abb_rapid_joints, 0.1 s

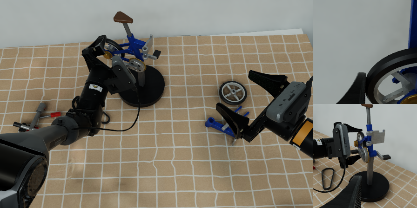R joints -5 65 -25 -66 -48 47, 307 -177 249, 78 61 -15, 62 -78 3, 99. L joints -23 122 -66 -11 -46 70, 533 81 136, 95 -30 -11, -23 -39 -89, 79. Camera 12 26 776, 48 -6 -88, -13 -99 0
T_ROB_R: MoveAbsJ [-4.8,65.2,-25.2,-65.6,-47.6,46.8], vmax, fine, tool0;
T_ROB_R: g_MoveTo 98.5;
T_ROB_L: MoveAbsJ [-22.9,122.2,-65.6,-11.0,-46.4,70.1], vmax, fine, tool0;
T_ROB_L: g_MoveTo 79.5;

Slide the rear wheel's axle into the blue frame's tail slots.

T_ROB_R: g_MoveTo 99.8;
T_ROB_L: MoveAbsJ [-23.0,122.9,-65.7,-11.1,-46.6,70.4], vmax, fine, tool0;
T_ROB_L: g_MoveTo 38.8;
